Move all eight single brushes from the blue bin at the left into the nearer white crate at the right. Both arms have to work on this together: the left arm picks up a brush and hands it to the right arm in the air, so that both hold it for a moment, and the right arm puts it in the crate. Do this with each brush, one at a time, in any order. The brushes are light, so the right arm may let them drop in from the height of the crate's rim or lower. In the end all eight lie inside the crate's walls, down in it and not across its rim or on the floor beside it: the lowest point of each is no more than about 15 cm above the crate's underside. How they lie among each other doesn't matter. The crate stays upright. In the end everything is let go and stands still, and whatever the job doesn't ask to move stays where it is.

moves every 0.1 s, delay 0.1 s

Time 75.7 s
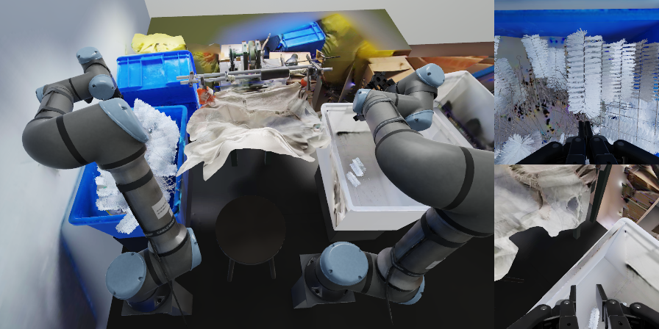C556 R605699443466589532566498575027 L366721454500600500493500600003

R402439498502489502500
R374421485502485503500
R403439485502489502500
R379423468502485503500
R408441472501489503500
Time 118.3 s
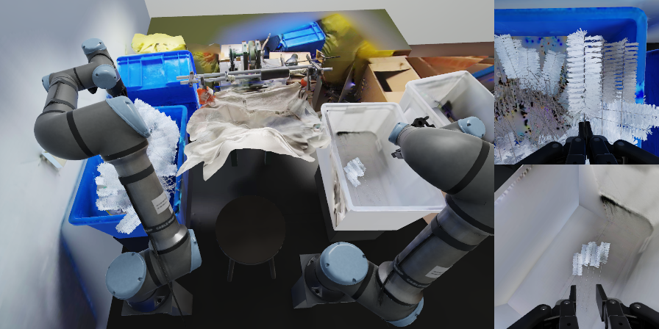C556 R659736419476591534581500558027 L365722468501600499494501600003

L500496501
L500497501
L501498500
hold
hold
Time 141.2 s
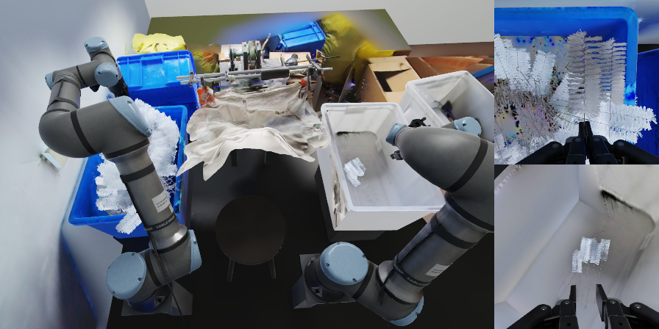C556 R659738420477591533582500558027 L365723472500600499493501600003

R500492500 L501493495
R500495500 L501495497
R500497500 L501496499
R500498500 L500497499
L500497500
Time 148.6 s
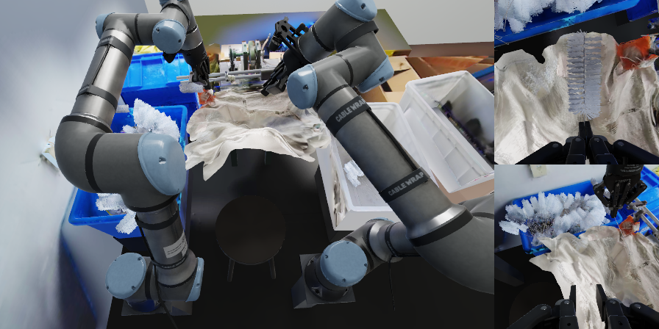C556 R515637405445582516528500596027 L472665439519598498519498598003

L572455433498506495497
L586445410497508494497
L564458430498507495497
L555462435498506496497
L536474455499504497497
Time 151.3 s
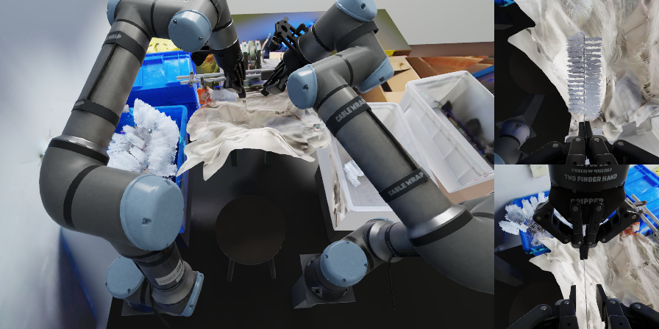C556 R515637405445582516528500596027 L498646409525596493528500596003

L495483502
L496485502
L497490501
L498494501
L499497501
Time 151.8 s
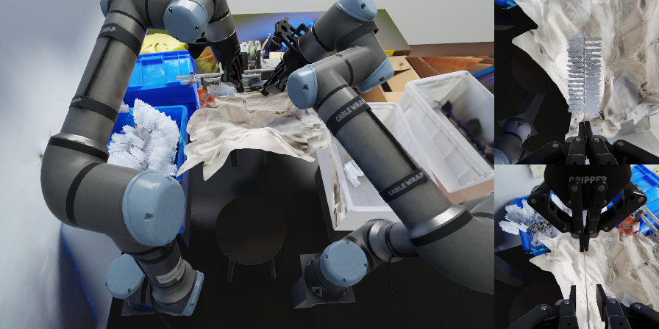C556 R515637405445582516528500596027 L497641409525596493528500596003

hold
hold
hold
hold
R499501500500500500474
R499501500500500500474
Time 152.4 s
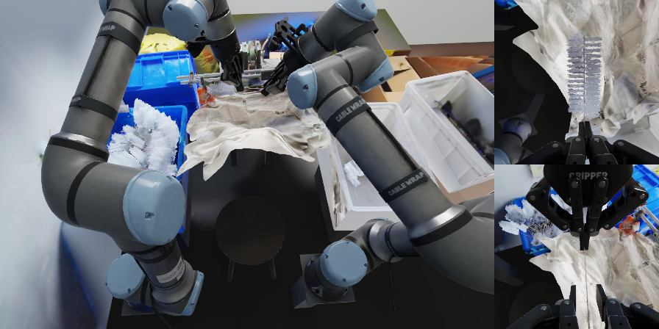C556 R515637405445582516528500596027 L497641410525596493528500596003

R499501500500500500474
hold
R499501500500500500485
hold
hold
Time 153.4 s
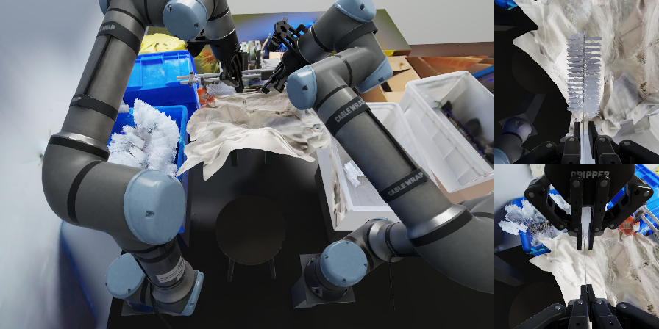C556 R515637405445582516528499596004 L497640410525596493528500596015

L494480501
L495484501
L497489500
L498494500
L499497500
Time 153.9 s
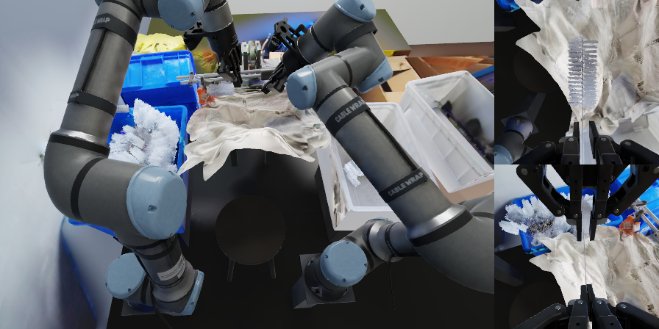C556 R515637405445582516528500596004 L496636410525596493528500596015

hold
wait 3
R502502503500501501497
R507509513500502501497
R515519528499504502497
R527532546499506503497
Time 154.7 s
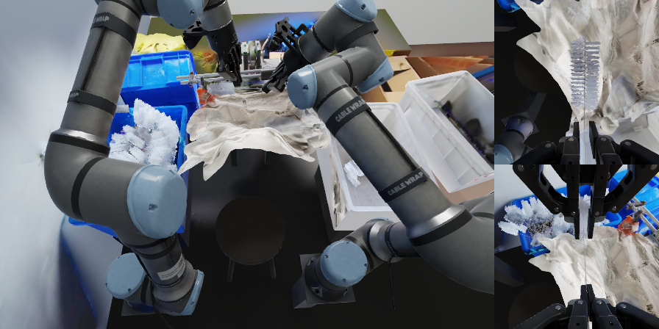C556 R516638406445582517529500596004 L496635410525596492528500596015

R543546564498508504497
R562559578498511505497
R584572588499513507497
R572560569499511506497
R590568570500512507497
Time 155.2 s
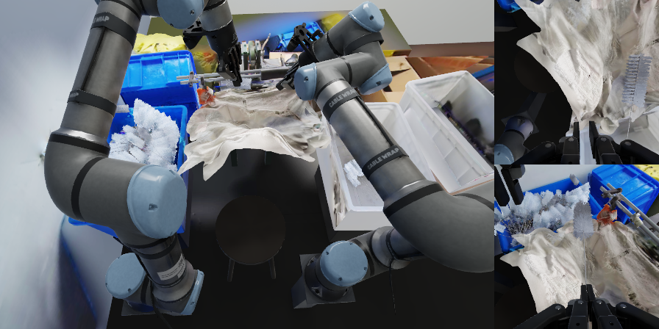C556 R533653427443579522539503592004 L496635410525596492528500596015

R610578567501514508497
R592564551501511506497
R615575549502514508497
R588556532502510506497
R612569528503513507497
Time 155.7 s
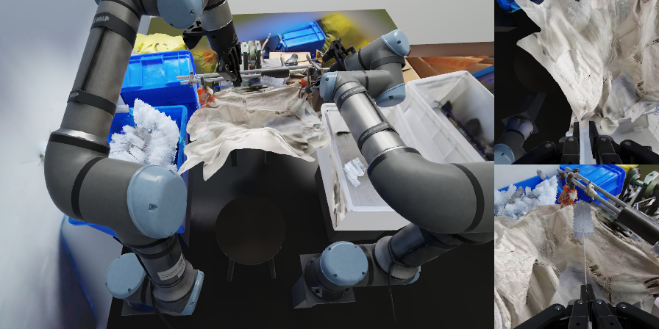C556 R562674444441575530550505587004 L496635410525596492528500596015

R587552518503510506497
R613567513504513507497
R587552507504510505497
R613565498505513507497
R587550495504510505497
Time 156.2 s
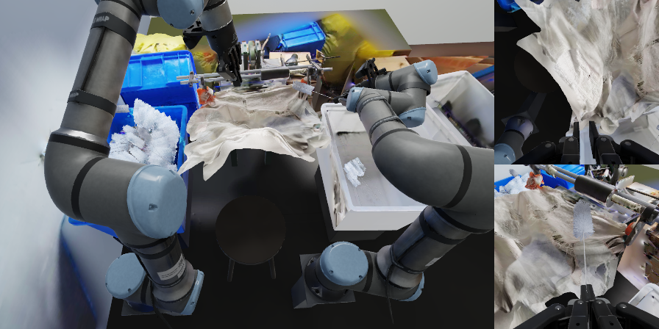C556 R592691448440569540559505580004 L496635410525596492528500596015

R609563484506513506497
R623571471508515507497
R601559473507513505497
R608564461508514505497
R606563452508515505497
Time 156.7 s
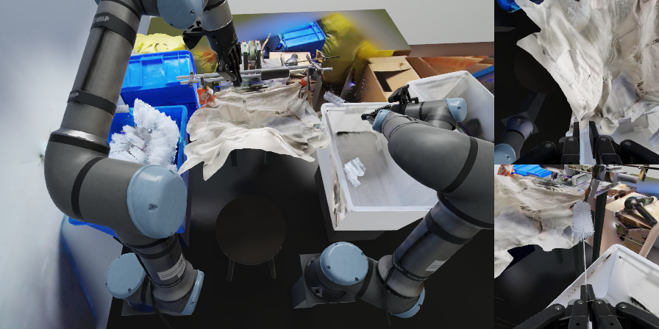C556 R625709442443562553570503572004 L496635410525596493528500596015

R582550459507512504497
R580549453507512504497
R571545452507511503497
R563541454507510503497
R549533462505509502497
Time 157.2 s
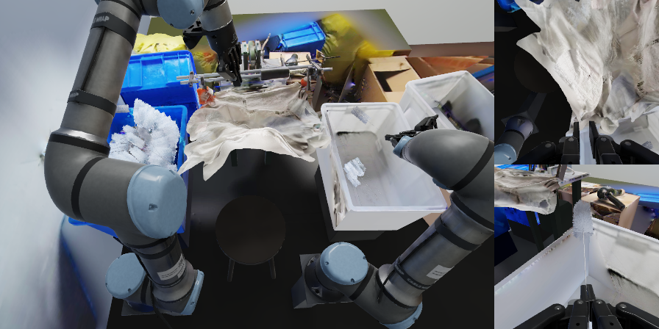C556 R650724427448556565578501562004 L496635410525596493528500596015

R532522473504506501497
R518514484502504501497
R509508491
R504504495
R501503498
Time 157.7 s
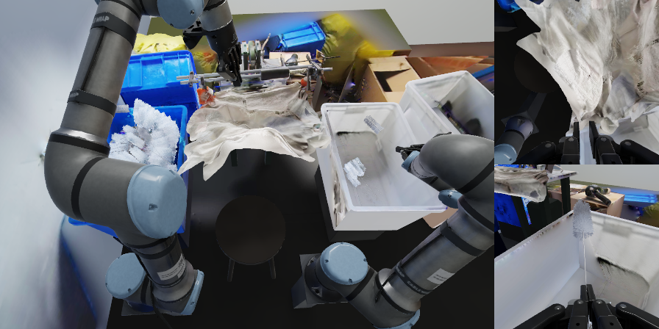C556 R658730421451553569581500558004 L496635410525596493528500596015

R500502499
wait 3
L490508514501499501500
L462530552502496503500
L415564602503491506500
L420561595503492506500
L434549575502493505500
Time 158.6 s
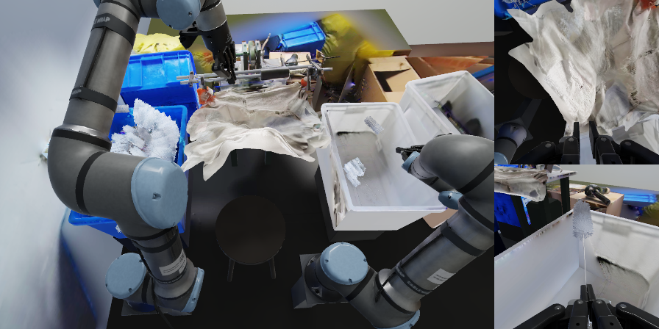C556 R658730421451553569582500558004 L485644425523597495524499597015

L392575597502490507500
L412560575502492505500
L427549559501494504500
L374582581501490507500
L396567563501492506500
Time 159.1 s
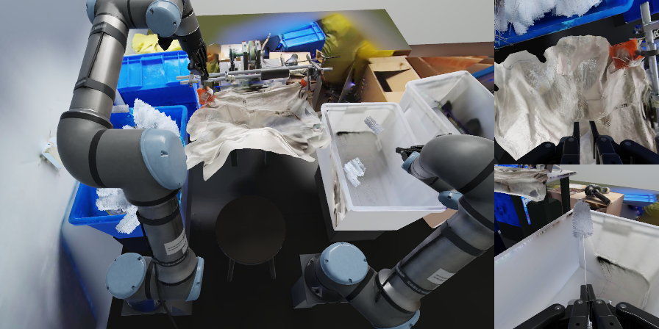C556 R658730421451553569582500558004 L461661449518598499516498599015

L414555550501494505500
L359588561500490508500
L385572546500492506500
L405559535500493505500
L358587536499490507500
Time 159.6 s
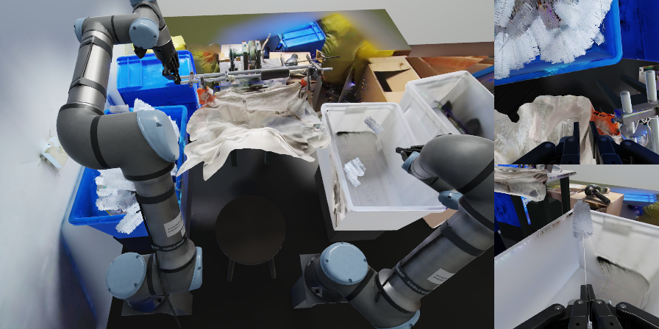C556 R658730421451553569582500558004 L426683468511599501507498600015

L387570525499492506500
L408556518499494505500
L374578513499492506500
L401561508499494505500
L375578502498492506500
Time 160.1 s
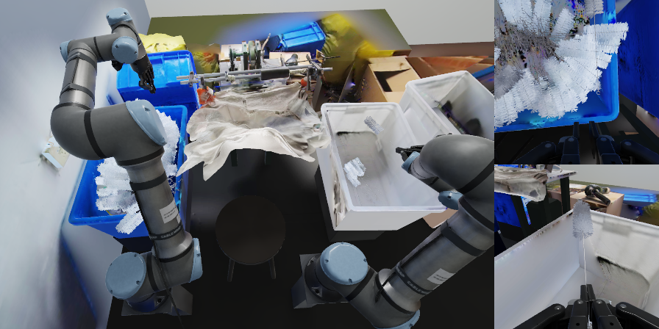C556 R658730421451553569582500558004 L393704475505600501499499600015

L405560499499494504500
L415554496499494504500
L442537495499496502500
L464524496499498502500
L480514498
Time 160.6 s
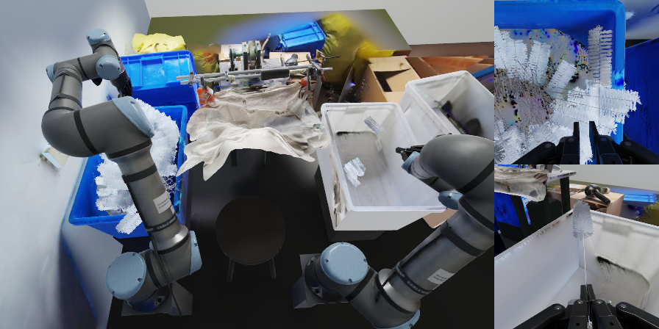C556 R658730421451553569582500558004 L367719476501600500493500600015

L490507499
L495504500
L497502500
L498501500
hold
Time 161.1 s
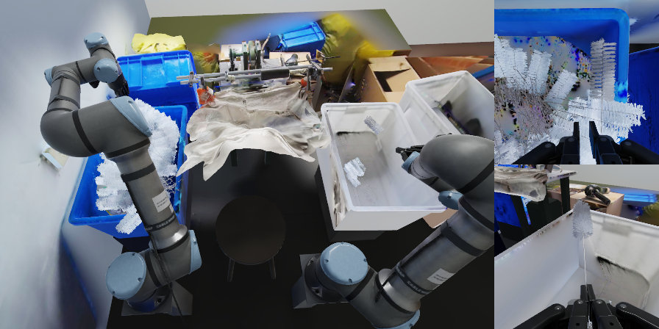C556 R658730421451553569582500558004 L365721475500600500493500600015

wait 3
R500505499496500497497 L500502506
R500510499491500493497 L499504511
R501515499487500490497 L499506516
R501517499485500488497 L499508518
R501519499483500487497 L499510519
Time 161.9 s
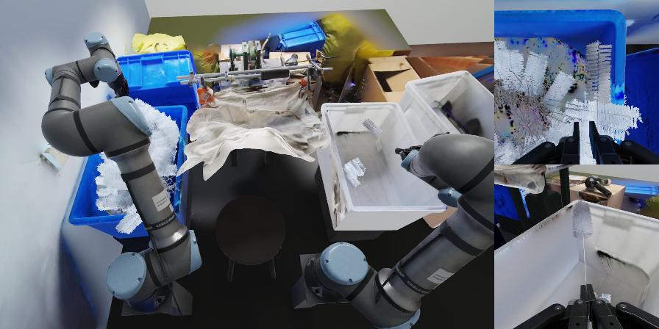C556 R658733420454561565582500558004 L364722478500600500493500600015

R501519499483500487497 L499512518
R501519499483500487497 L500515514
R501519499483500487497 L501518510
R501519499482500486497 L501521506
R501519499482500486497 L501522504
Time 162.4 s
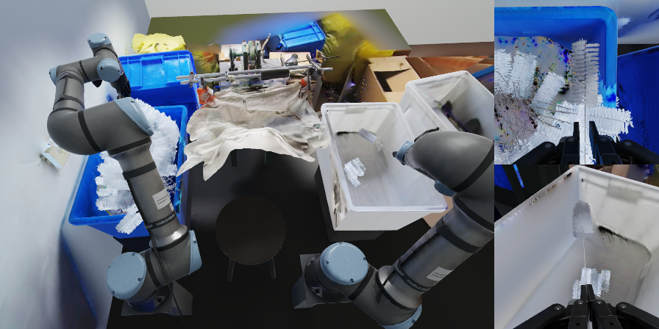C556 R658739420463577552582500558004 L364727482500600500493500600015

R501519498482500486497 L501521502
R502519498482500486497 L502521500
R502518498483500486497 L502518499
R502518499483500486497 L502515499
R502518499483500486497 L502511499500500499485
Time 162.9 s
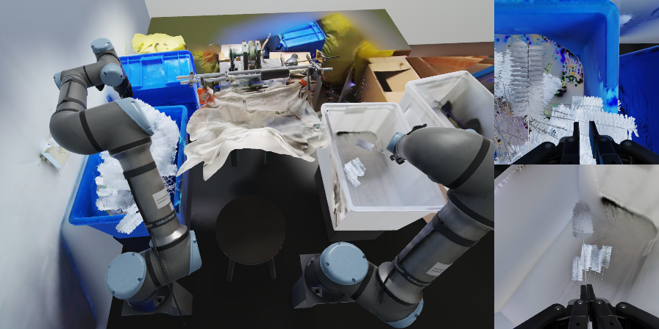C556 R659745419475590536581500558004 L364732483500600500493500600015

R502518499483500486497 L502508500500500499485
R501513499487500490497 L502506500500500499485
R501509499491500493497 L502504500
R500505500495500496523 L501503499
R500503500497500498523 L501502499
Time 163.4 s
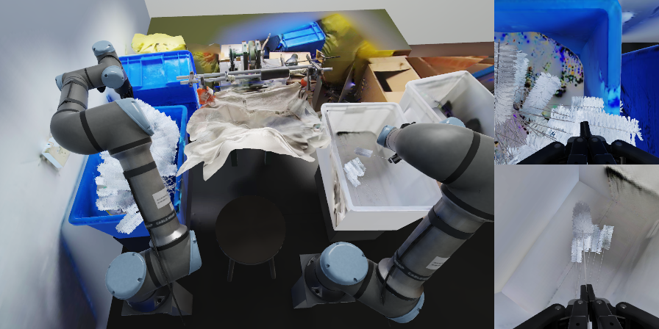C556 R659749419484596523581500558004 L364734483500600500493500600000

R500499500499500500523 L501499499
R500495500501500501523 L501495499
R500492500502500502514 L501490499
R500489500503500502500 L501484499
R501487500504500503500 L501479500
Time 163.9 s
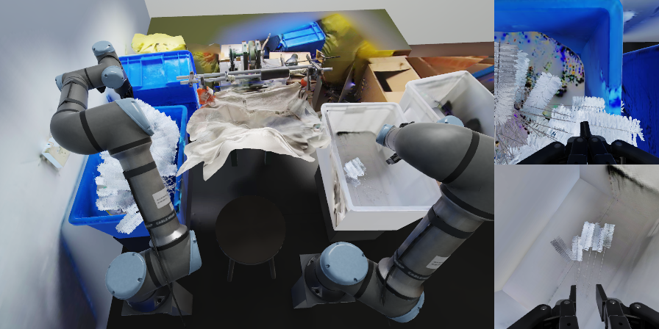C556 R659749419484596522581500558027 L364733483501600500493500600000

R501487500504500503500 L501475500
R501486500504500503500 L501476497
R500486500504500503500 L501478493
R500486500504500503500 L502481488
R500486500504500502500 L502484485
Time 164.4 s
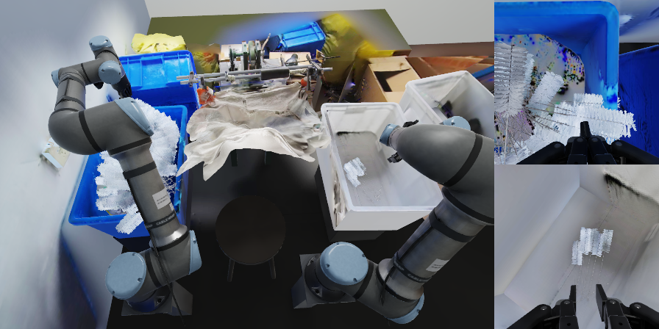C556 R659745419481595526581500558027 L364727482500600500493500600000

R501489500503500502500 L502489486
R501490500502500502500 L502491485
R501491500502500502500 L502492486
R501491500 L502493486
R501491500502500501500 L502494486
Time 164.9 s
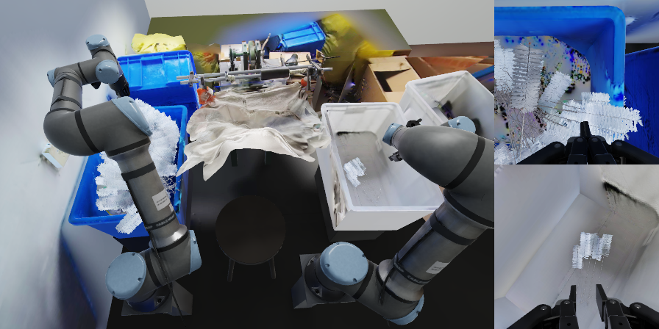C556 R659742420479593529581500559027 L364725477501600500493500600000

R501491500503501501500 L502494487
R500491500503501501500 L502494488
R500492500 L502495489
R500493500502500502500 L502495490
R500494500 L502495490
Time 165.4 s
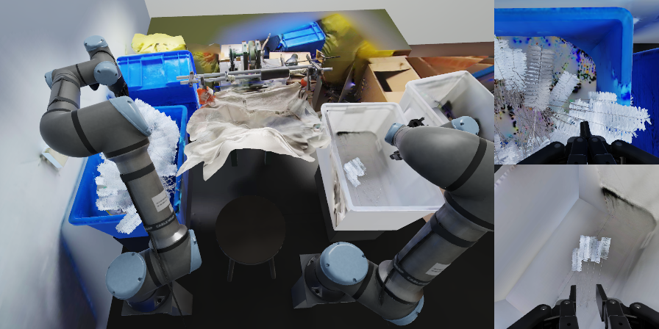C556 R659740420478593531581500558027 L365723474501600500493500600000

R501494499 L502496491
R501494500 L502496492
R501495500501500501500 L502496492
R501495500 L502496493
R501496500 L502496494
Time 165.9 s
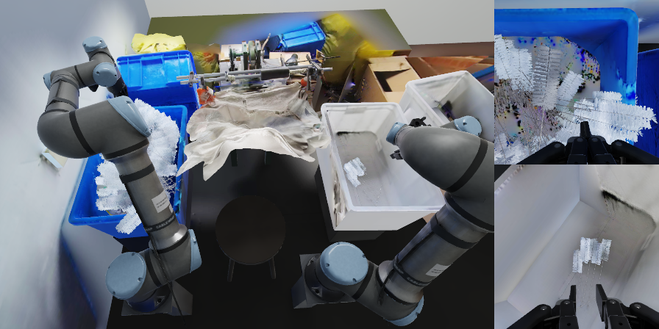C556 R658738420477592532581500558027 L365723471501600500493500600000

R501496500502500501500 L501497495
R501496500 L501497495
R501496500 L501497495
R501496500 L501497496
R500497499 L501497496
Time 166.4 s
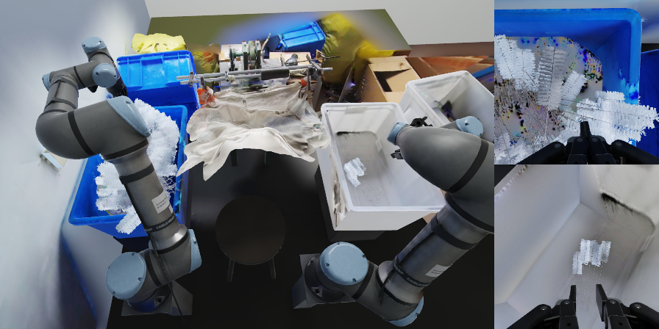C556 R659737420476591533581500559027 L365722470501600500493500600000

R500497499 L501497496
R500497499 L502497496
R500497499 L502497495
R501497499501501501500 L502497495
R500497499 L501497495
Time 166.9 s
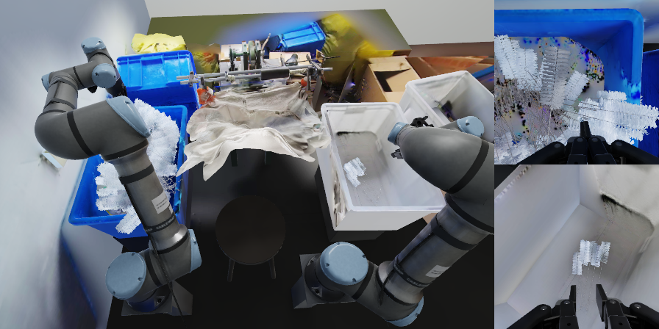C556 R658737420476591533581500559027 L365722469501600500493500600000

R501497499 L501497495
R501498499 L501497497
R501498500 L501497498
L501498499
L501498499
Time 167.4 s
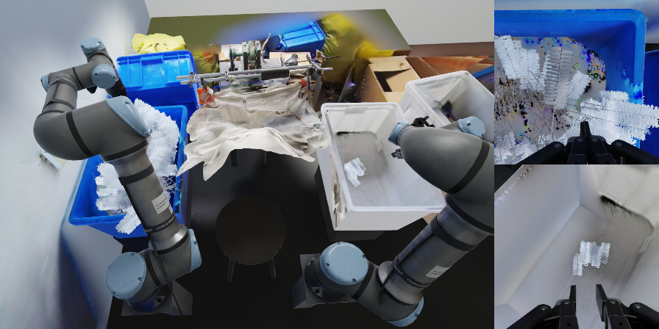C556 R659736420475591534581500558027 L365721468501600500493500600000

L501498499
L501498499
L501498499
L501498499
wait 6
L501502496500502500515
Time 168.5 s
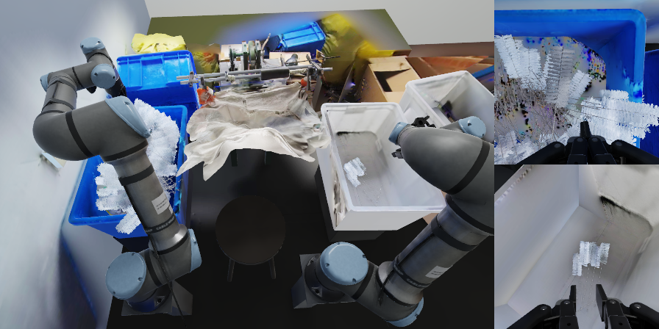C556 R659736420475591534582500558027 L365721468501600500493500600000

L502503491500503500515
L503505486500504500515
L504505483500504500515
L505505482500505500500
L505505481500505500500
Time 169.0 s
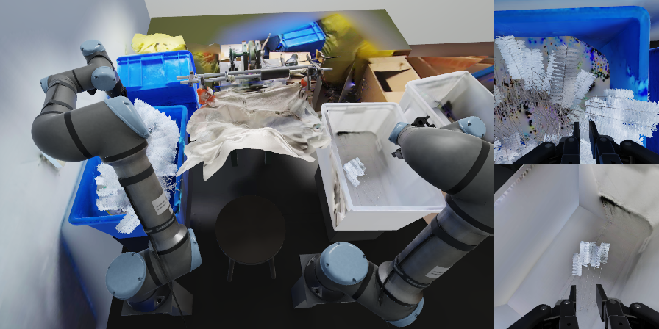C556 R659736420475591534582500558027 L366722464501600500497500600015

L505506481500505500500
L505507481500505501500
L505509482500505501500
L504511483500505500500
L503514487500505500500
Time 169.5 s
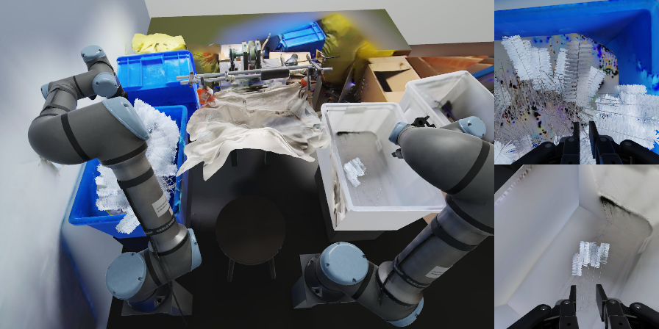C556 R659736420476591534582500558027 L367724459500600500502500600015

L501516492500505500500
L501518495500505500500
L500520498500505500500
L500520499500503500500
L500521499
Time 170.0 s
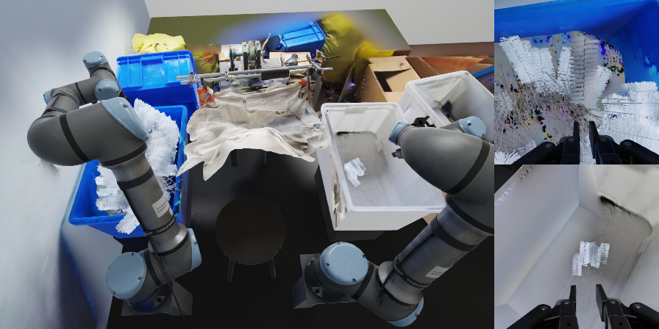C556 R659736420476591534582500558027 L368729457500600501507499600015

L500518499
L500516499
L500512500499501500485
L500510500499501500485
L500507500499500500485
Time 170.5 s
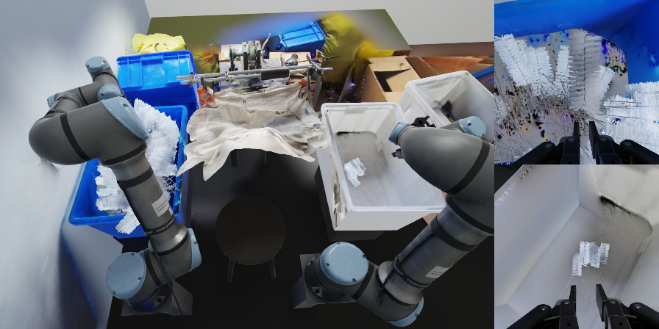C556 R659736420476591534582500558027 L368733457500600500508500600015

L501505500
L501504500
L501503500
L501500500
L501497500
L501491500
L501486500
L500481500
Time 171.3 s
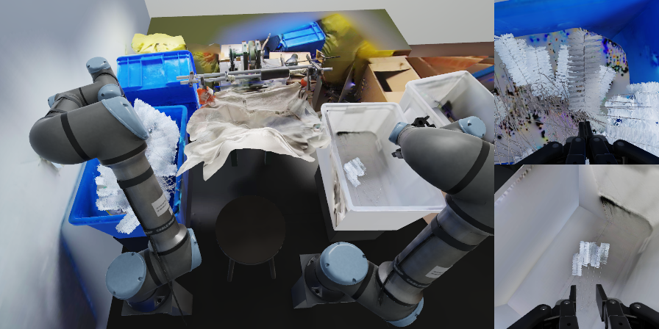C556 R659736420476591534582500558027 L368733456500600500508500600003

L500477500
L500476500
L500475500
L500475500
L500475501
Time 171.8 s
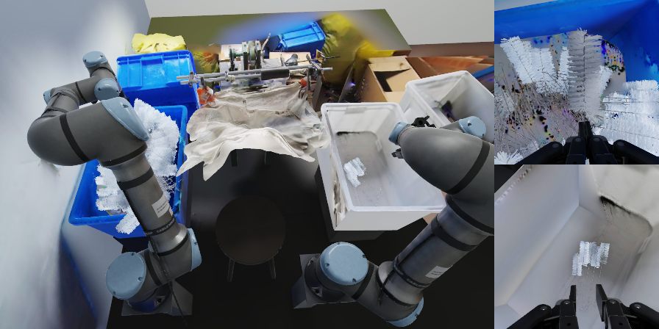C556 R659736420476591534582500558027 L368726456500600500508500600003

L500481501
L500486501
L500492500
L500495500
L500497500
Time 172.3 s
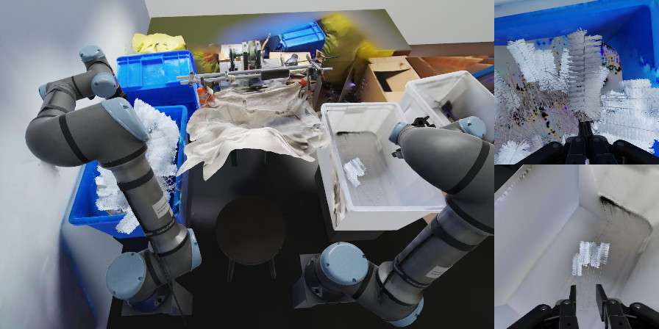C556 R659736420476591534582500558027 L368722456500600500508500600003

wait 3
R495497503500499500500
R481486513501497500500
R459469528501494500500
R430448544502491500500
R399426556503487500500
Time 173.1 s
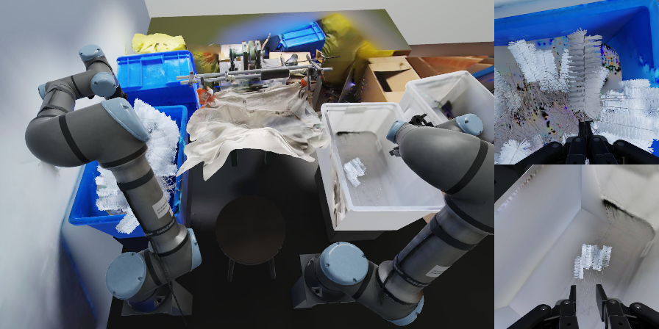C556 R653732424474591534580500560027 L368721457500600500508500600003

R413436546503489500500
R390422547503487501500
R416441532503490501500
R387424531503487502500
R412441522503490501500
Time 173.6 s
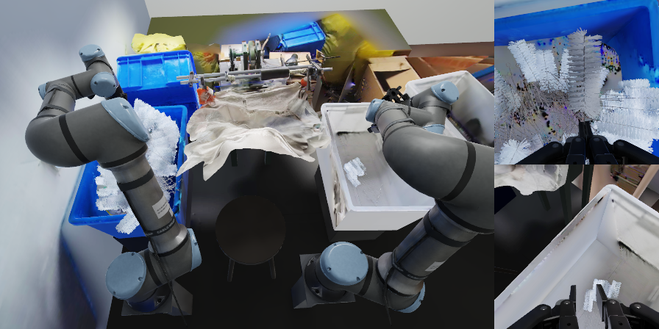C556 R624712438470590532572499570027 L368721457500600500508500600003

R380421518503486502500
R406438511503489502500
R375419502503486503500
R403436498503489502500
R374418484503486503500
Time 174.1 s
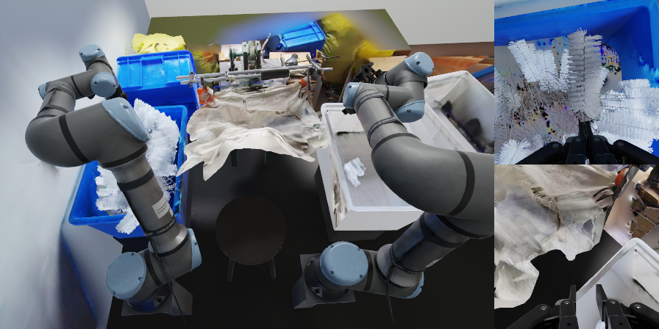C556 R592691444464588530562498579027 L368721457500600500508500600003

R403436484502489503500
R379420468502485504500
R408438472502489503500
R390424455502486504500
R417442462502489503500
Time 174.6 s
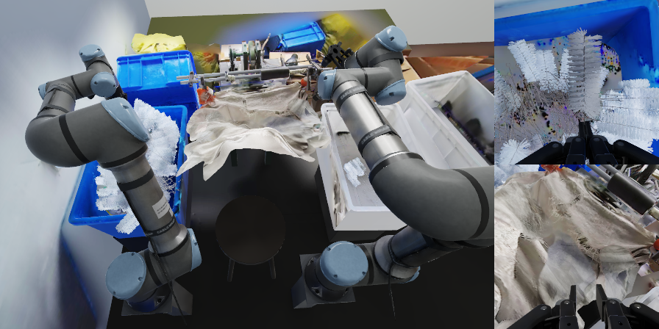C556 R559671438457586527551498586027 L368721457500600500508500600003

R404430445502486504500
R400424430501485505500
R420438441501488504500
R422436432501487504500
R432441430501487504500
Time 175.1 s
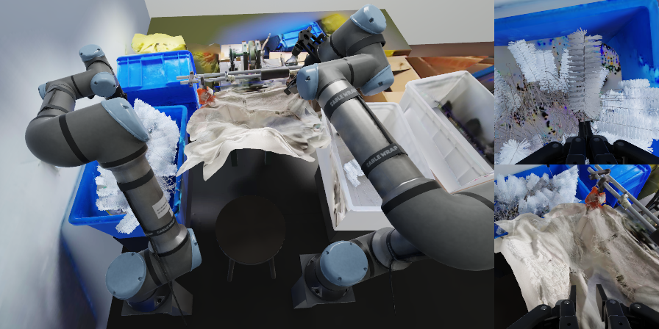C556 R531651422450584522539499592027 L368721457500600500508500600003

R441446433501488504500
R455456444500491503500
R471470461500494503500
R484481476500496502500
R492489487
